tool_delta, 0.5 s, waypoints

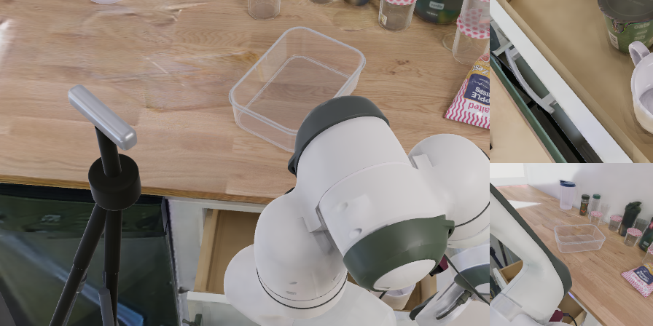R 304 1284 691, -43 90 10, 64 23 73, 0. Camera 1235, 0 78 63, 100 0 0

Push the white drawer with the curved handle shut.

R489474504503500517500
